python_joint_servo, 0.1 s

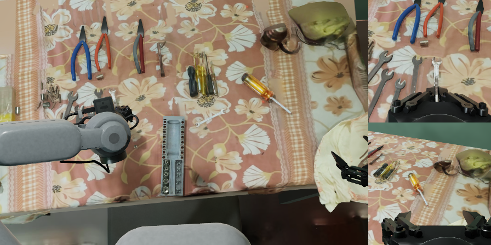R joints 41 -54 -66 125 54 -33 -51, 294 -443 182, 72 31 -61, 39 -92 -1, 89. L joints -45 -52 94 -122 -151 -13 -69, 450 132 57, 49 10 -87, 21 -98 1, 7. Camera 112 -40 1167, 25 -1 -97, -5 -100 0
right.servo_j([0.713, -0.947, -1.156, 2.174, 0.950, -0.584, -0.882])
right.gripper.move(0.089)
left.servo_j([-0.792, -0.904, 1.643, -2.125, -2.634, -0.221, -1.200])
left.gripper.move(0.007)

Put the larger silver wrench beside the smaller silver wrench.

left.servo_j([-0.798, -0.943, 1.646, -2.146, -2.588, -0.129, -1.147])
left.gripper.move(0.000)
